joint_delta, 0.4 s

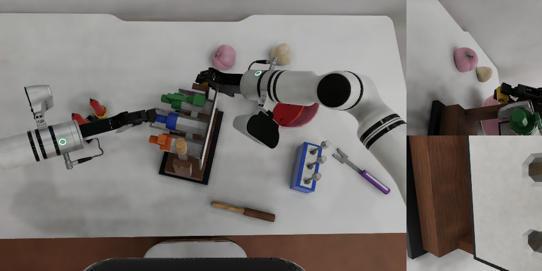R joints 41 106 -115 -54 82 40 206, 462 -22 115, 37 62 -69, 17 69 70, 20. L joints -19 -104 101 37 -125 -70 45, 369 100 144, 37 -88 -31, -9 -37 93, 24. Camera 149 3 782, 27 -3 -96, -1 -100 3

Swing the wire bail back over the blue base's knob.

R500501499500501503500480 L524524498528502487489499
